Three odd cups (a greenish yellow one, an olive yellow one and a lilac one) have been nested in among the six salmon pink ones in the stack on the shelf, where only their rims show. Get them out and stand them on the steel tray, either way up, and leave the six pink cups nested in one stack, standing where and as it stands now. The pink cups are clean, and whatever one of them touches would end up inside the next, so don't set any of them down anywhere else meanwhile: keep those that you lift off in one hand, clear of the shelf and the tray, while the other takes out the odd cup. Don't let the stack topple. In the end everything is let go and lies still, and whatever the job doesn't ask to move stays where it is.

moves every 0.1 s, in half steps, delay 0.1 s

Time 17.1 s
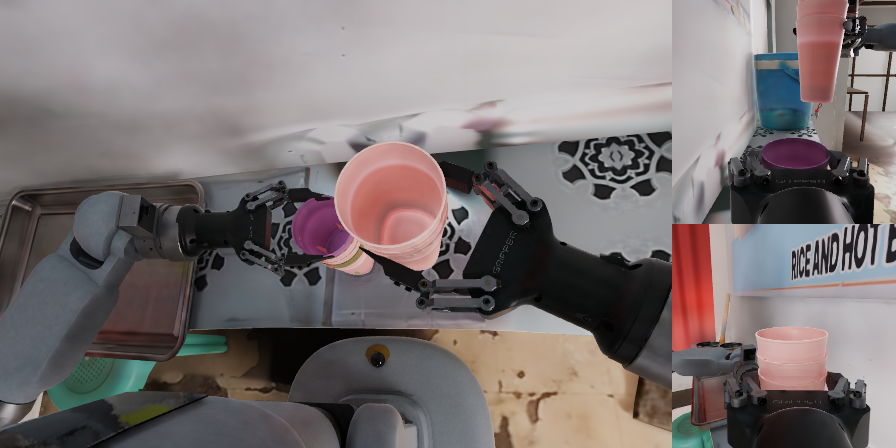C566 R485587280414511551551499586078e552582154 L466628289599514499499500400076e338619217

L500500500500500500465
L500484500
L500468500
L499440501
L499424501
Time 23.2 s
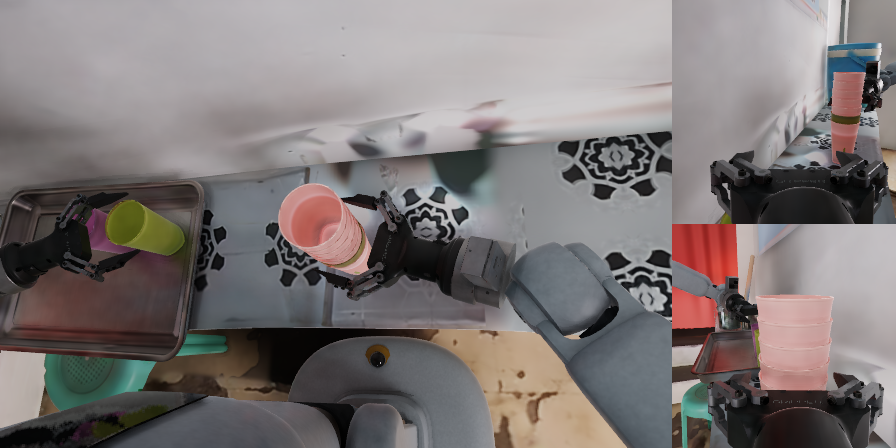C566 R455640291408516535535499594101e568599192 L391636301593518531531501405101e313582198

L627498471499526501500
L627500471500530503500e508544549
L624512474500524503500e522564540
L622518475500518500500
L617528473499518501500
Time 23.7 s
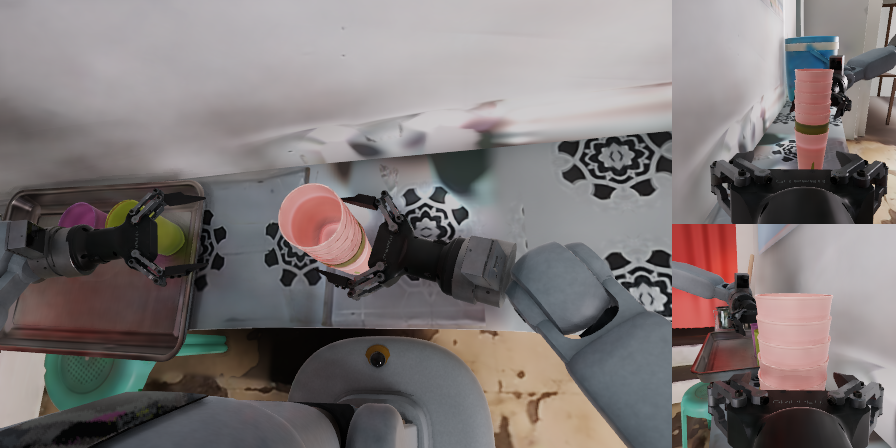C566 R456640291408516535535499594101e568600192 L419638295597521512512501401101e315591207

L610532477499520501500
L582524484500516500500e545566528
L555520489500510500500e536548517
L525512496
L507504498
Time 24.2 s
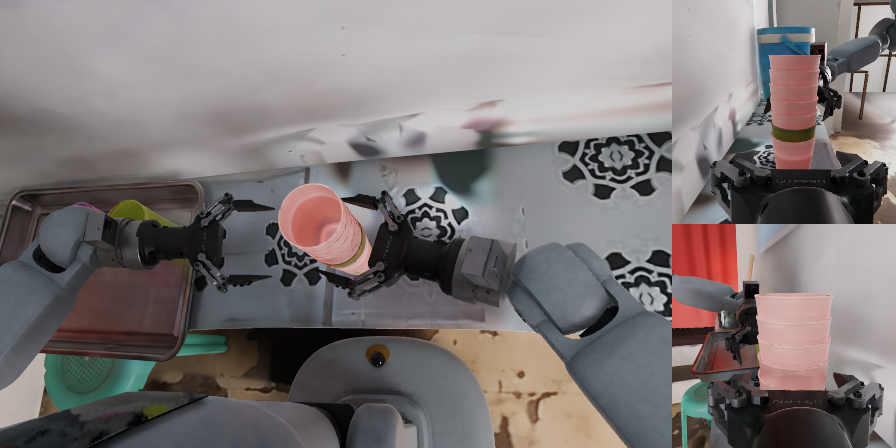C566 R456640291408516535535499594101e568600192 L440644290597522499499500400101e324606214

hold
hold
hold
R500500500500500500460
R500500500500500500460
R500500500500500500460
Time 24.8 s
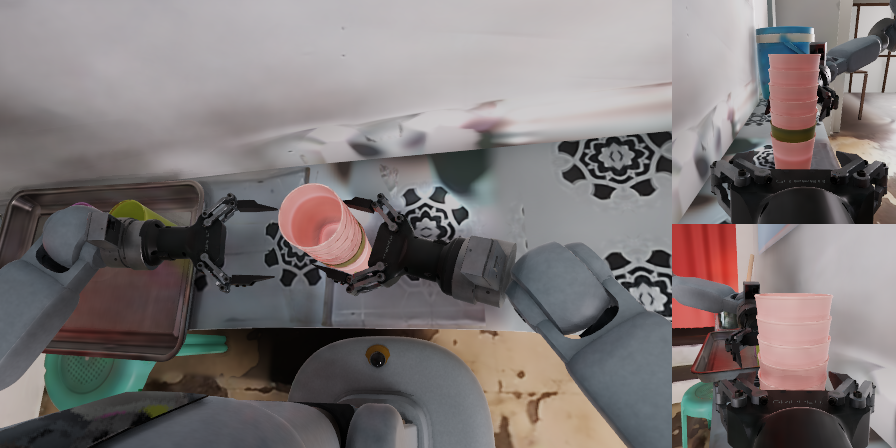C566 R456640291408516535535499594084e568600192 L441645290597522499499500400101e324606215

R500500500500500500462
R500500500500500500462
R500500500500500500462
R500484500
R500468500
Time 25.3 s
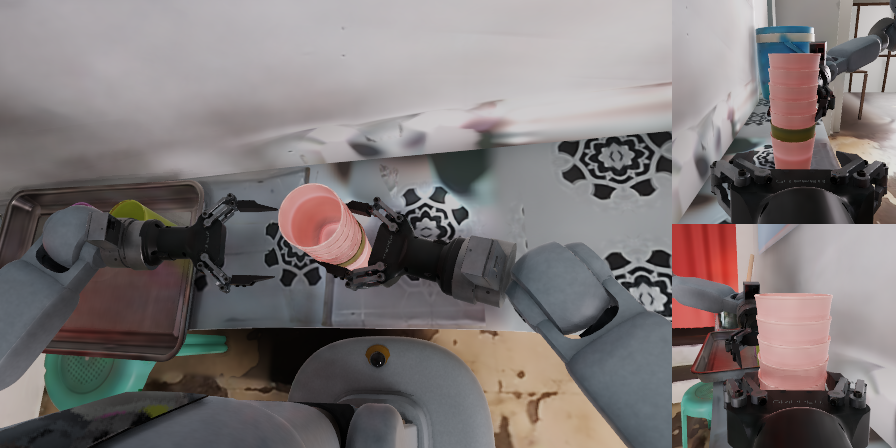C566 R456640291408516535535500594078e569598192 L441645290597522499499500400101e324606215

R500436500
R499416501
R496406499
R497404497
R497404497 L517500500
